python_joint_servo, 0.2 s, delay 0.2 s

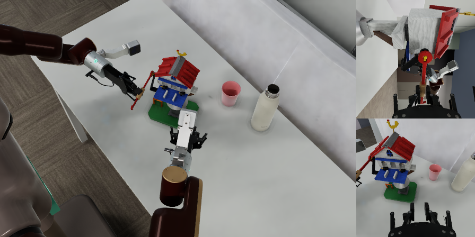R joints 67 69 -73 -117 82 25 -6, 493 -125 225, 66 58 -48, 66 -75 0, 22. L joints -61 60 82 -90 -148 44 -24, 447 70 228, 22 -98 1, 1 1 100, 13. Camera 154 -519 1218, 30 39 -87, 80 -60 0
right.servo_j([1.166, 1.204, -1.281, -2.037, 1.436, 0.443, -0.104])
right.gripper.move(0.022)
left.servo_j([-1.073, 1.041, 1.426, -1.566, -2.585, 0.763, -0.417])
left.gripper.move(0.013)

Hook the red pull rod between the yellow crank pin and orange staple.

right.gripper.move(0.023)
left.servo_j([-1.024, 1.011, 1.349, -1.553, -2.587, 0.769, -0.370])
left.gripper.move(0.000)
